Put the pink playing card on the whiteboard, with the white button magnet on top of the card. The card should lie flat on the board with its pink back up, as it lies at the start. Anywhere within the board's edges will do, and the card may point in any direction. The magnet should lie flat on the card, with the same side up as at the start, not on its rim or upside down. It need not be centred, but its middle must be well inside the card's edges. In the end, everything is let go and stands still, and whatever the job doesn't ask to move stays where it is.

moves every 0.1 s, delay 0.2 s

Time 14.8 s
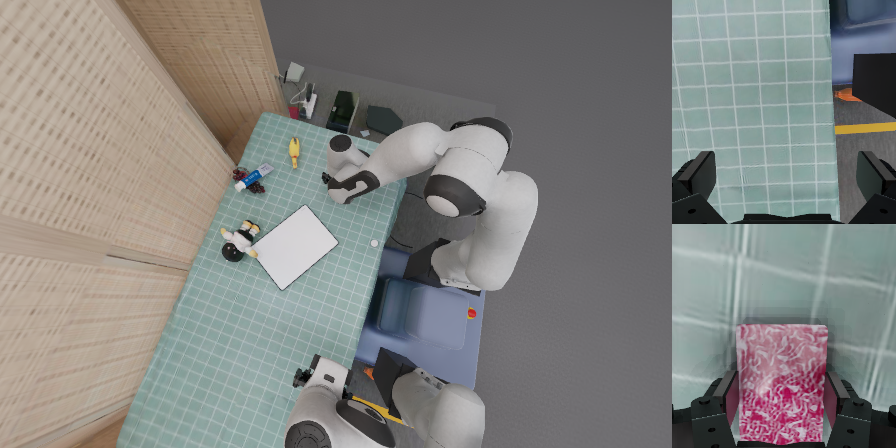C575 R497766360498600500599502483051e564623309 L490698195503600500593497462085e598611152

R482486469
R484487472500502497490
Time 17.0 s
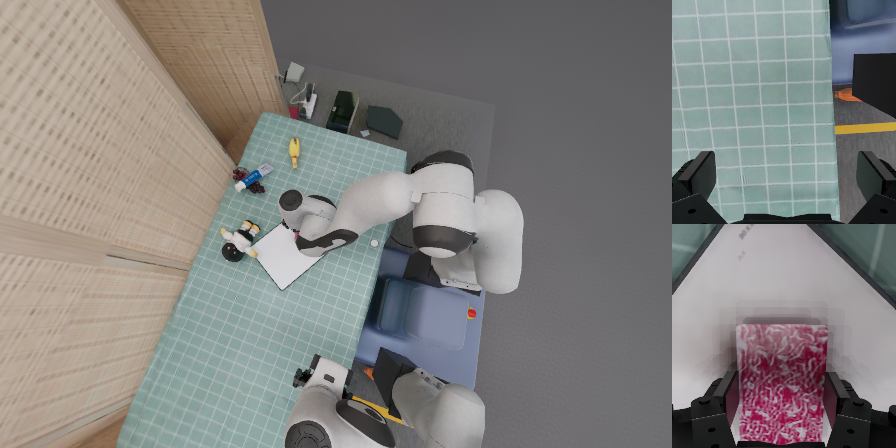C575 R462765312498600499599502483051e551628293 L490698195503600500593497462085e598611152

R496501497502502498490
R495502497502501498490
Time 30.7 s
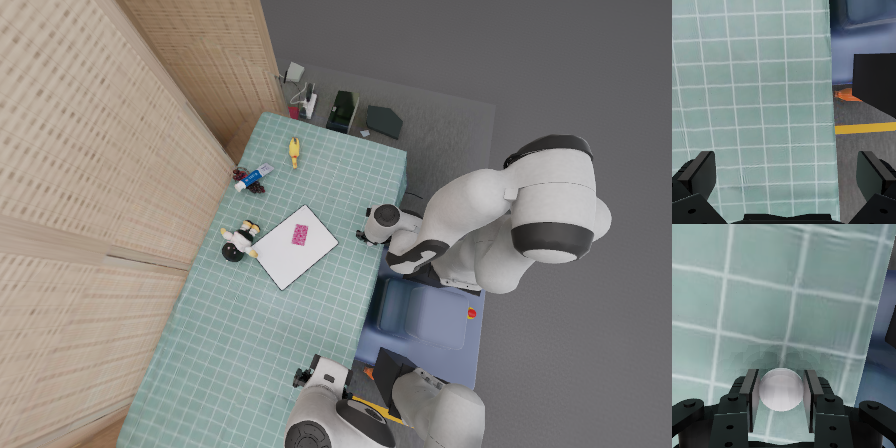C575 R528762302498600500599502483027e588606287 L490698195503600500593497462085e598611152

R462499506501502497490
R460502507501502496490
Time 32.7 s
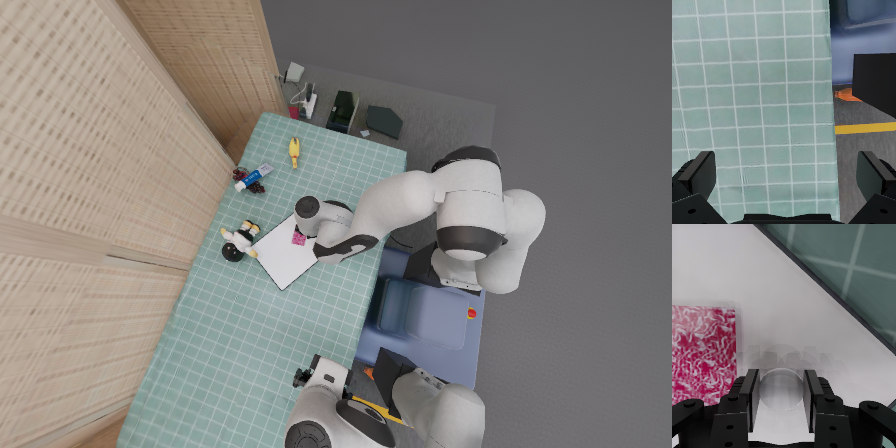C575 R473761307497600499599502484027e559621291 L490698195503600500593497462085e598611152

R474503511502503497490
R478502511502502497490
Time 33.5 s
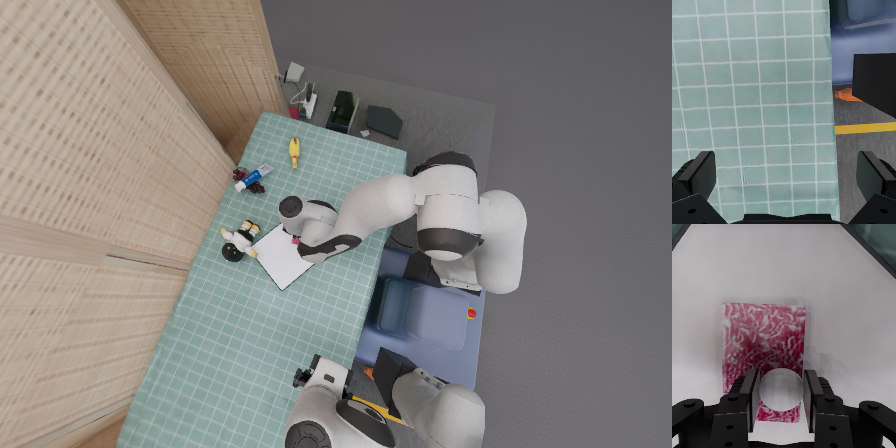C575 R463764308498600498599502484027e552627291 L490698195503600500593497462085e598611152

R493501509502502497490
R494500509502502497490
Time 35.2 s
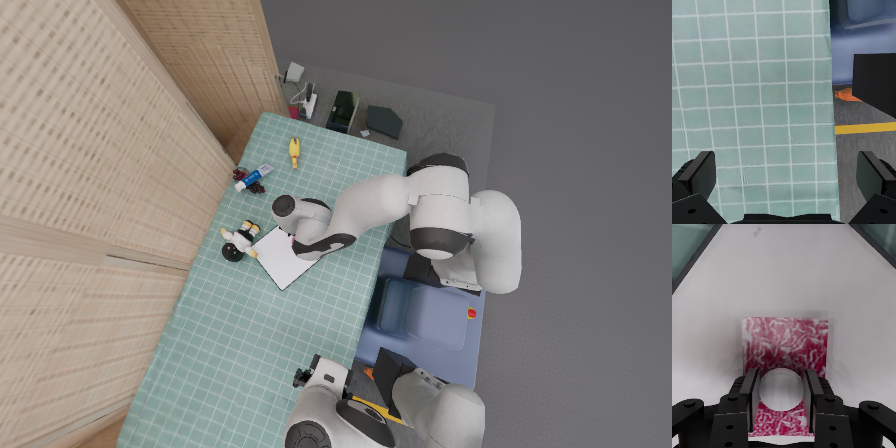C575 R460764310500600500598500482027e550629292 L490698195503600500593497462085e598611152

R501499499500500500540
R500498498500500500540
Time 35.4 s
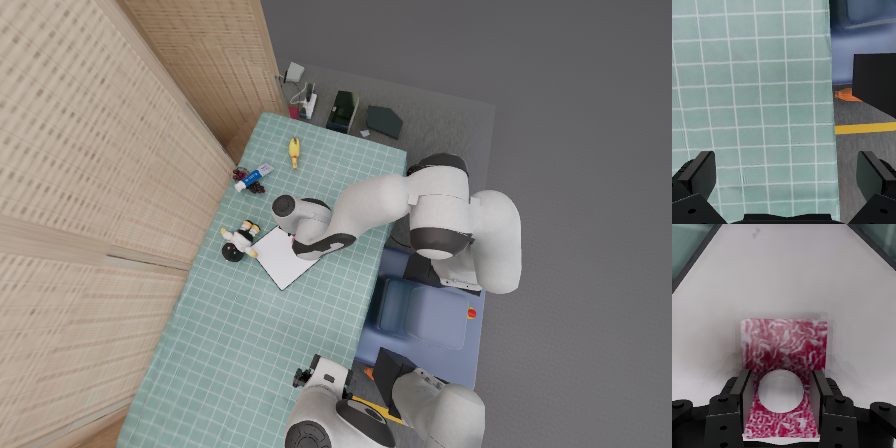C575 R460765310500600500598500482045e550630292 L490698195503600500593497462085e598611152

R500497498500500500531
R500497498500500500522
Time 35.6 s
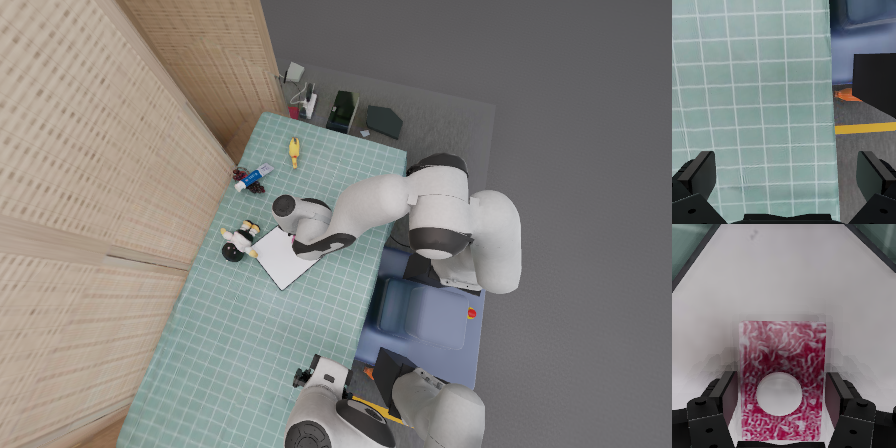C575 R460765310500600500598500482063e550630292 L490698195503600500593497462085e598611152

R500497498500500500513
R500497498
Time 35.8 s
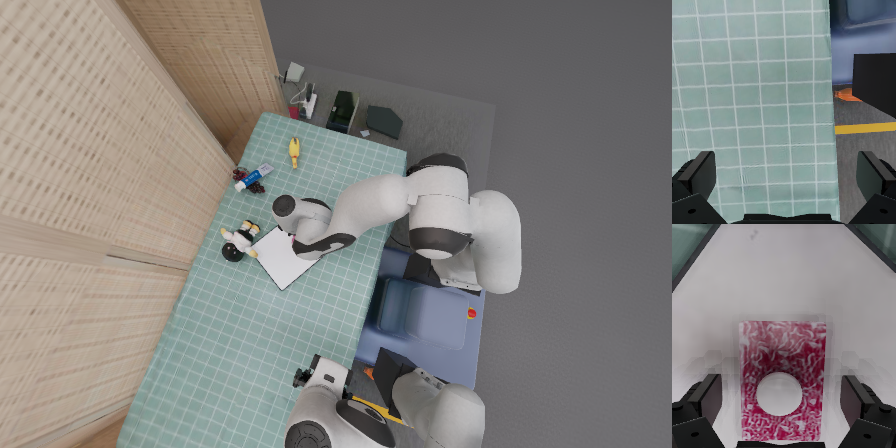C575 R460765310500600500598500482081e550630292 L490698195503600500593497462085e598611152

R500497498
R500497498
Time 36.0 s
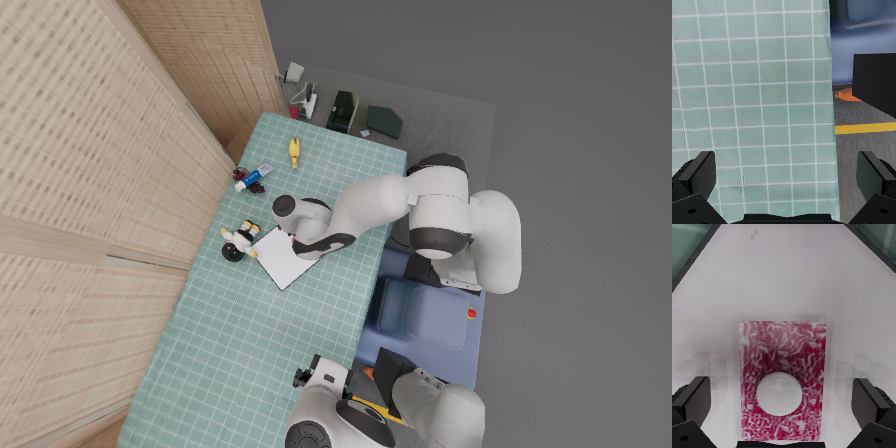C575 R460765310500600500598500482085e550630292 L490698195503600500593497462085e598611152

R500497499
R500497500
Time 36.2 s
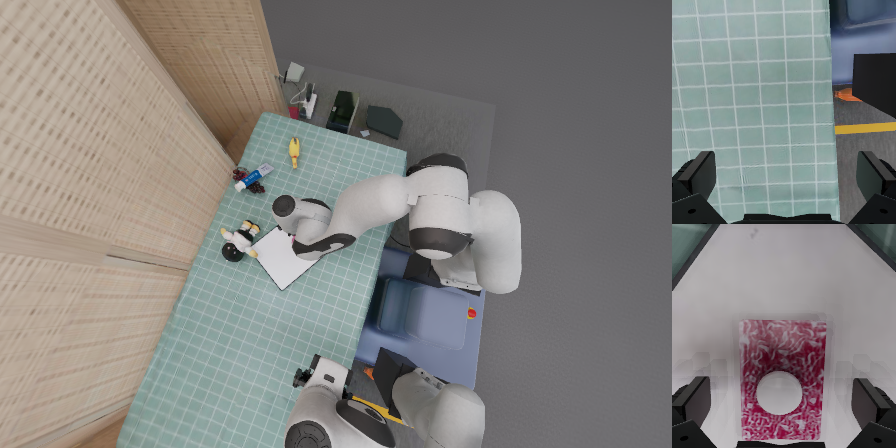C575 R460765310500600500598500482085e550630292 L490698195503600500593497462085e598611152

R501498500
hold
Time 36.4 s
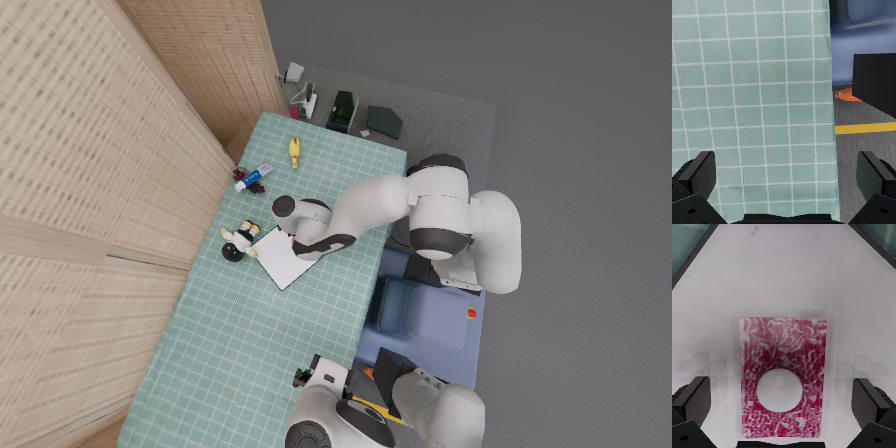C575 R460765310500600500598500482085e550629292 L490698195503600500593497462085e598611152

hold
R501492500
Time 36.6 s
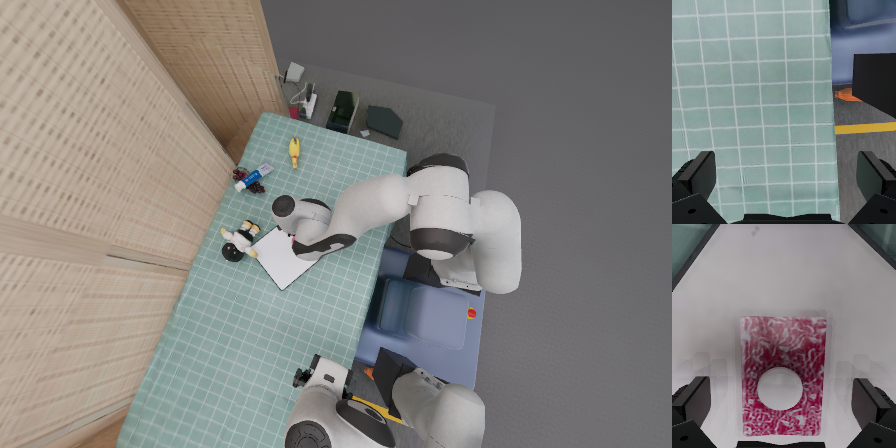C575 R460764310500600500598500482085e550629292 L490698195503600500593497462085e598611152

R501483500
R501462500
R501445501
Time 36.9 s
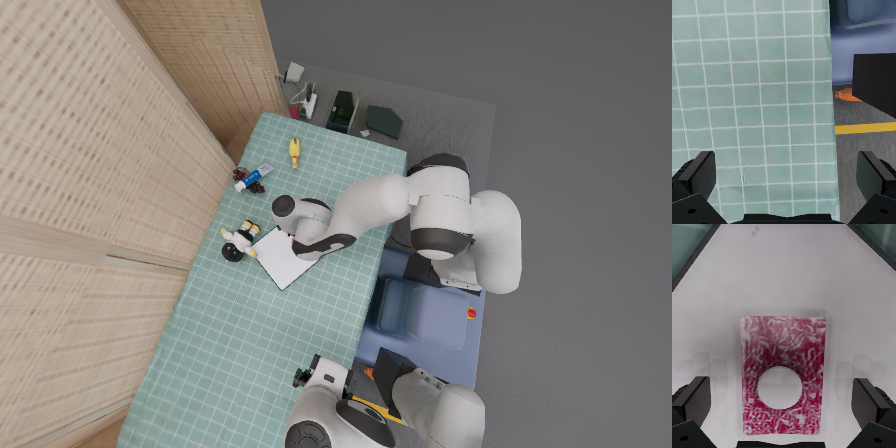C575 R460763310500600500598500482085e551628292 L490698195503600500593497462085e598611152

R501433501
R502428501
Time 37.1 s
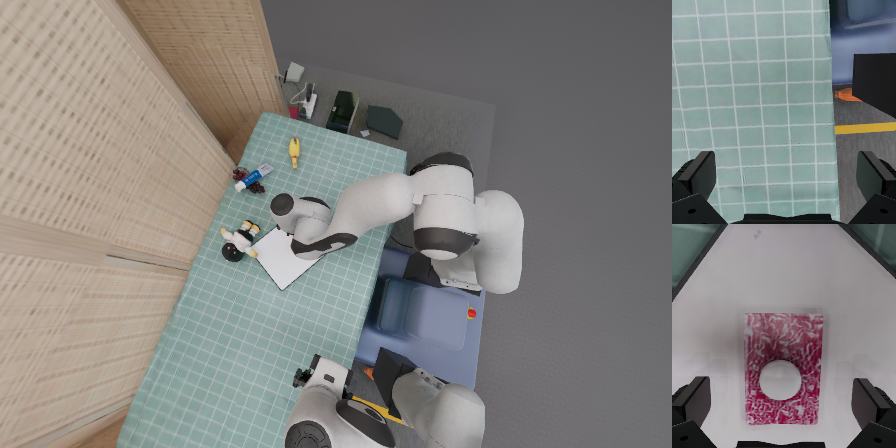C575 R460757310501600500598499482085e554626292 L490698195503600500593497462085e598611152

R503449501
R503472501
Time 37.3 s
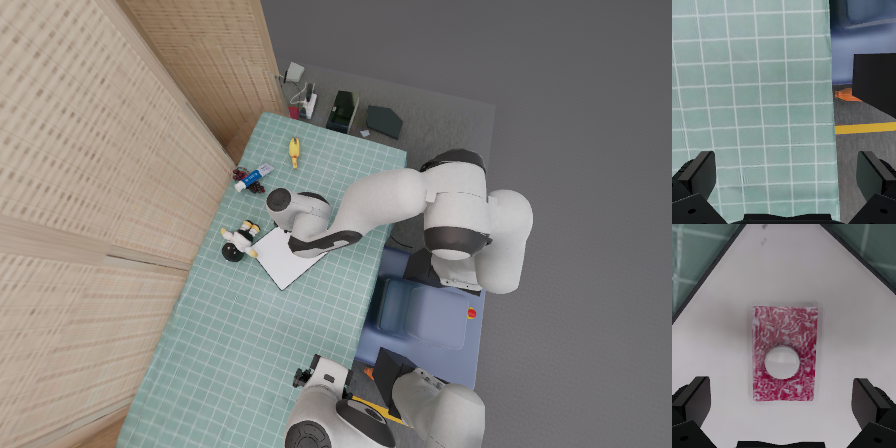C575 R459746310500600500598500482085e558622291 L490698195503600500593497462085e598611152

R503493501
R503506501
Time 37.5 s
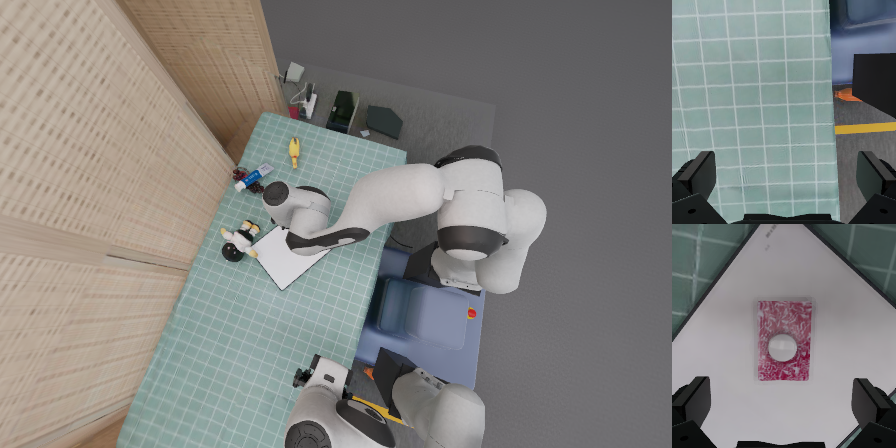C575 R459738310500600500598500481085e562619290 L490698195503600500593497462085e598611152

R502508501
R500506501
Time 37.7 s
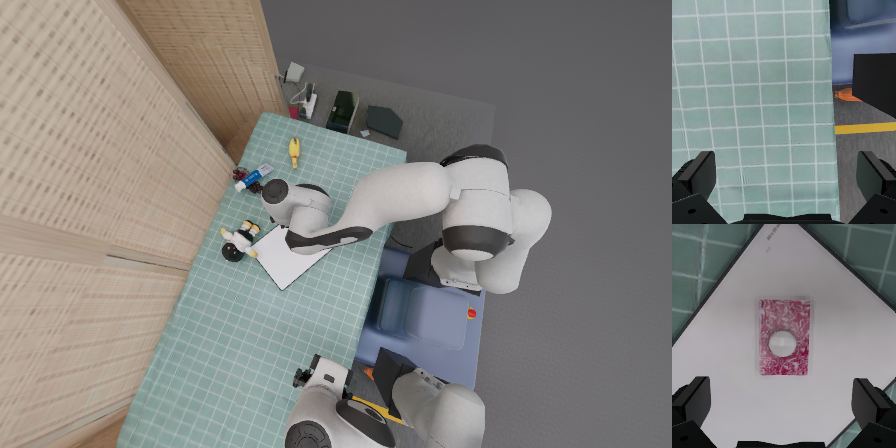C575 R460738310500600500598500481085e563618290 L490698195503600500593497462085e598611152

R497503501
R495501501
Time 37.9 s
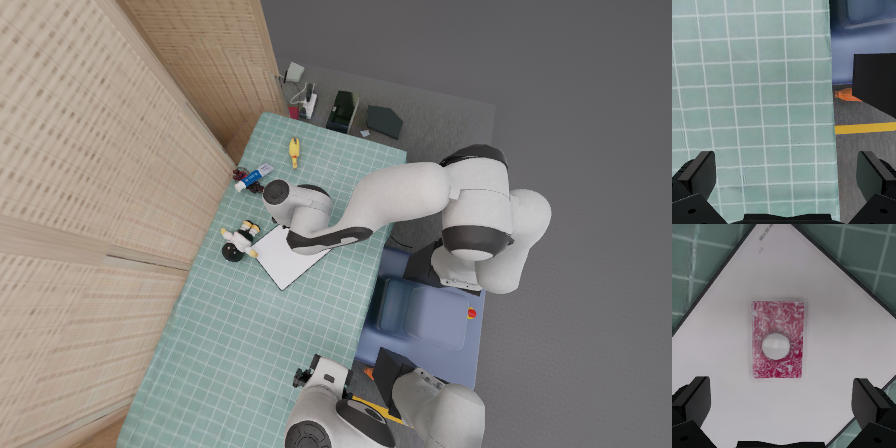C575 R461739310501600500598499481085e562618290 L490698195503600500593497462085e598611152

R495500501
R495499501
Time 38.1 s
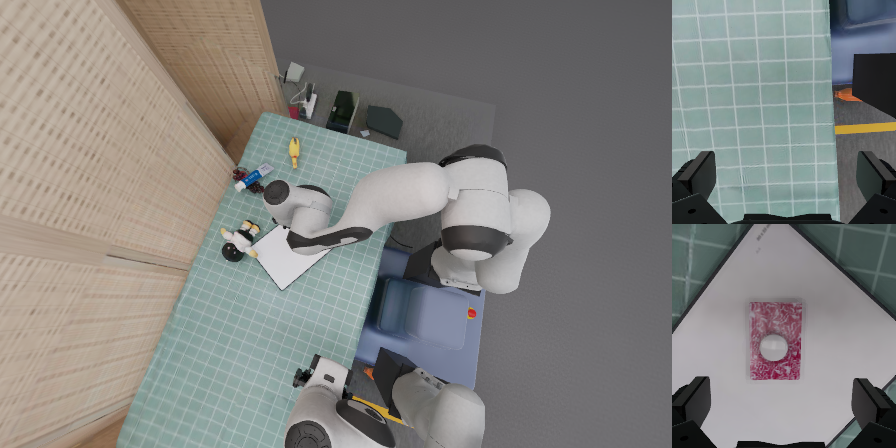C575 R461740310501600500598499481085e562618290 L490698195503600500593497462085e598611152

R496499500
R497500500
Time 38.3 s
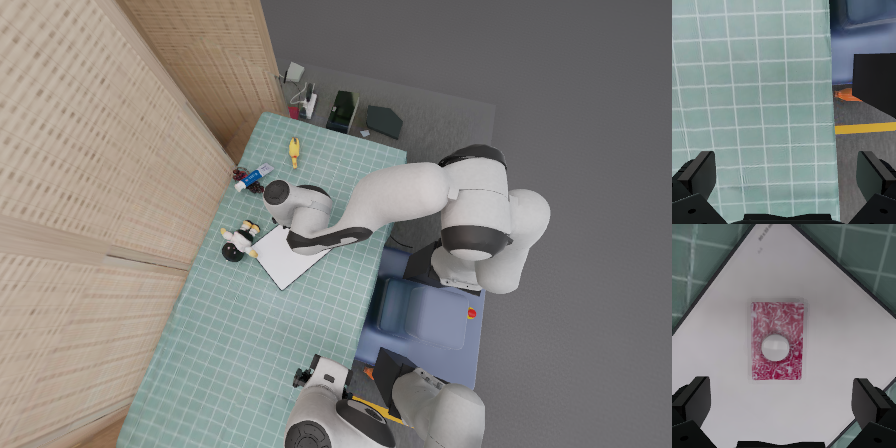C575 R461739310501600500598499481085e562618290 L490698195503600500593497462085e598611152

R498500500
hold
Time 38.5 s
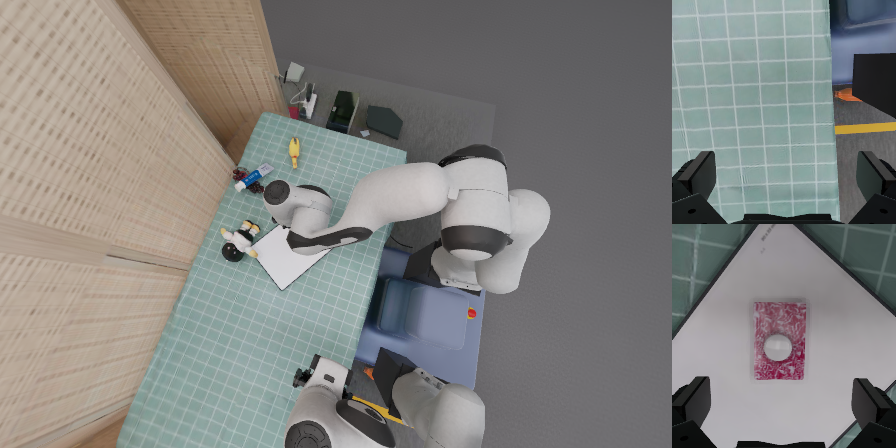C575 R461739310500600500598500481085e562618290 L490698195503600500593497462085e598611152

hold
hold
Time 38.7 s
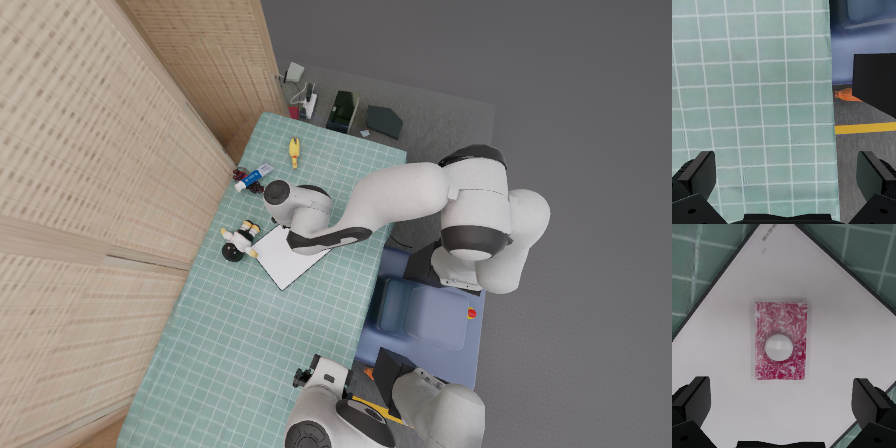C575 R460739310500600500598500481085e562618290 L490698195503600500593497462085e598611152

hold
hold
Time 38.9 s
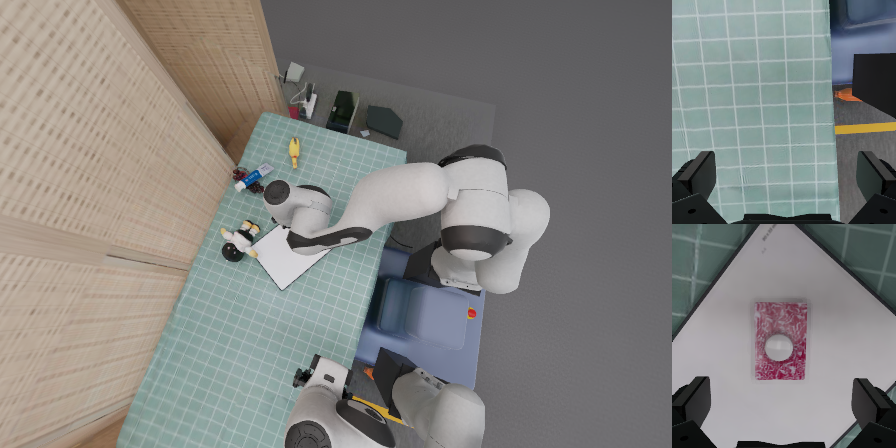C575 R460739310500600500598500481085e562618290 L490698195503600500593497462085e598611152

hold
hold
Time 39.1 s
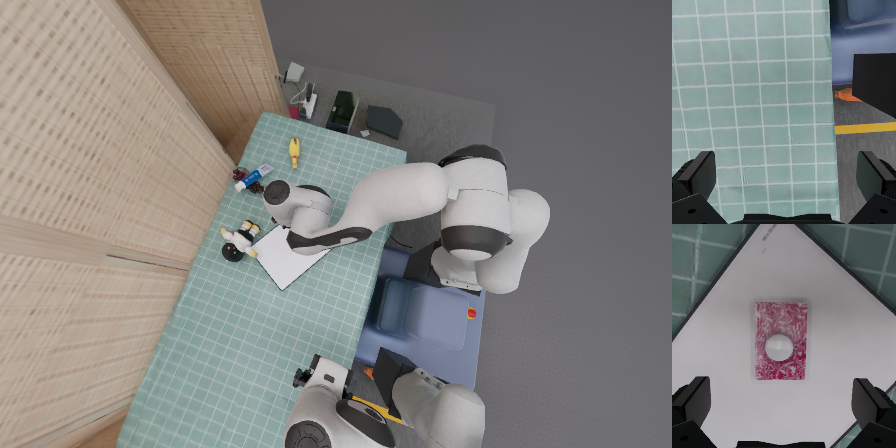C575 R460739310500600500598500481085e562618290 L490698195503600500593497462085e598611152

hold
hold
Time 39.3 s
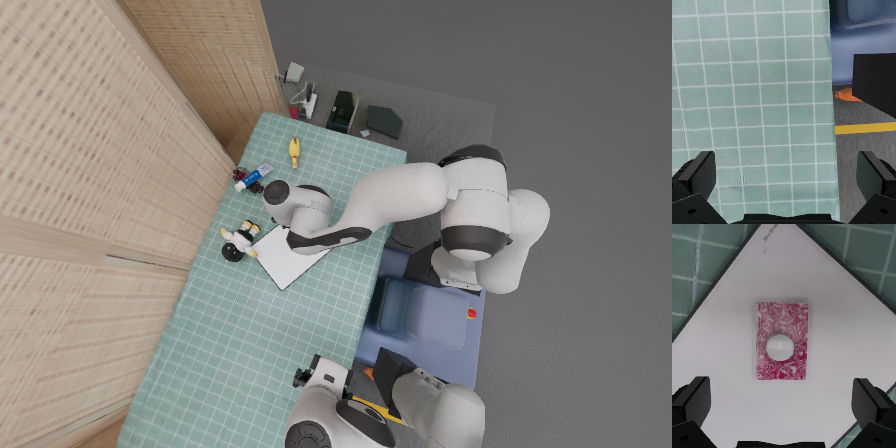C575 R460739310500600500598500481085e562619290 L490698195503600500593497462085e598611152

hold
hold
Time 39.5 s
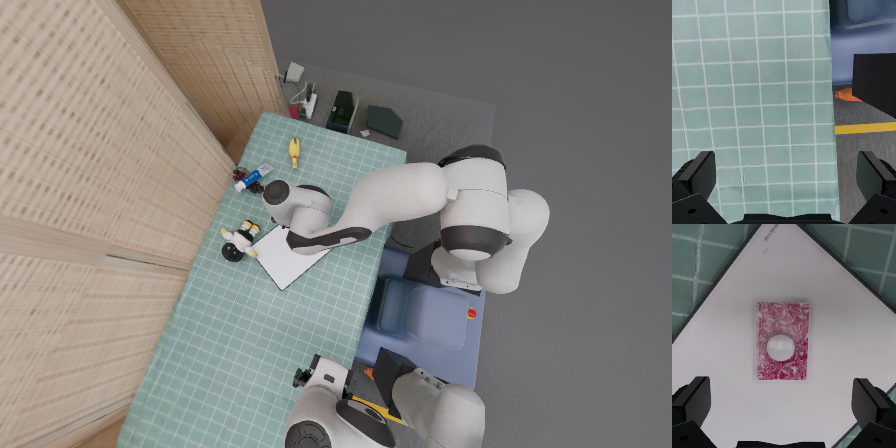C575 R460739310500600500598500481085e562619290 L490698195503600500593497462085e598611152

hold
hold
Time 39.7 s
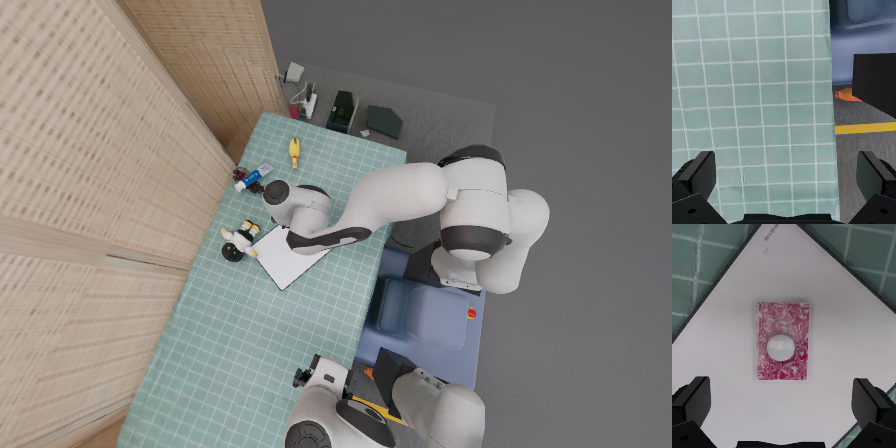C575 R460739310500600500598500481085e562619290 L490698195503600500593497462085e598611152

done
